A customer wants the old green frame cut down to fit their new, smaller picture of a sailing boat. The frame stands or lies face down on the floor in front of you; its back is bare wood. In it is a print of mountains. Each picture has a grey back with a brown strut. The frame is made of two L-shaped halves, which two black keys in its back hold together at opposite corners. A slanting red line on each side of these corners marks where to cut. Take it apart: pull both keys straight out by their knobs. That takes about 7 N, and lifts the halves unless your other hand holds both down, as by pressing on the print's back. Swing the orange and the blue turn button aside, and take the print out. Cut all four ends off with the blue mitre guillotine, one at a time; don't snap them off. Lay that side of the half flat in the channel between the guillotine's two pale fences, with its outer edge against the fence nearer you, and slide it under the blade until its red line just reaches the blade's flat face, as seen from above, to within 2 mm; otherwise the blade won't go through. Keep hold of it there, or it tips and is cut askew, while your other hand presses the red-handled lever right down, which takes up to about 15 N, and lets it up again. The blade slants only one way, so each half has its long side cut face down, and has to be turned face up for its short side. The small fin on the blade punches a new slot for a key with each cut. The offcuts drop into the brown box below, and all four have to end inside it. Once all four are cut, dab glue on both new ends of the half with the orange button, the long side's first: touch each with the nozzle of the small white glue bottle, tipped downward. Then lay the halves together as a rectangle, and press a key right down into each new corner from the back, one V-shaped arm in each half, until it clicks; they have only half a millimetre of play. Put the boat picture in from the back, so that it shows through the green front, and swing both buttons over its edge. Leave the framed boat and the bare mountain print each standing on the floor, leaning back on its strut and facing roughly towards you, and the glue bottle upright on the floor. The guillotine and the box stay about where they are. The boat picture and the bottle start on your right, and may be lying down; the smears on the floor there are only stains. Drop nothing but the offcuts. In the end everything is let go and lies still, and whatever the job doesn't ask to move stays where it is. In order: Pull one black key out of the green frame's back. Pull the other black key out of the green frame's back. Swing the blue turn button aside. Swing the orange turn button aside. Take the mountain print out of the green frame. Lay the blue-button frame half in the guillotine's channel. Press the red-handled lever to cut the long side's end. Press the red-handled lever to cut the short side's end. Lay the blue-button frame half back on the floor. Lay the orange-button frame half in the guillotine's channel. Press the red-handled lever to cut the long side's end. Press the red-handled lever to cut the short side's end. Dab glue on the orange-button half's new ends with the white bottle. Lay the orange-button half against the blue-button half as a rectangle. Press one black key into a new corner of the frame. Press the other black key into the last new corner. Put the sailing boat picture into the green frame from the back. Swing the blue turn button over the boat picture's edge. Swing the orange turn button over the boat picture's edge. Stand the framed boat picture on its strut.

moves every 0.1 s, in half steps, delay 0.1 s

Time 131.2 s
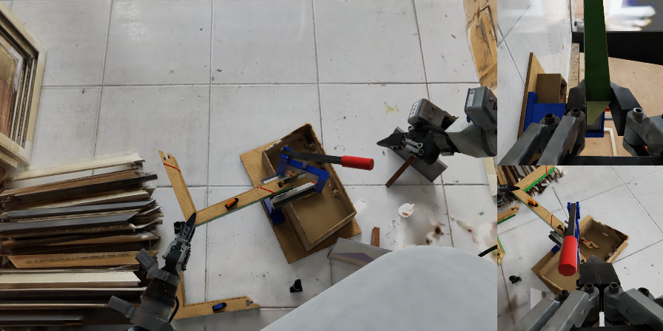C569 R562708345439576525538500593000e651596272 L474760327535497594498400497020e451694193

R505506496
R505506496
R503504495
R503504495
R503504495
R503504495
R503504495
R502504497
R502504497
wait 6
L505506503
L510510507
L526518511
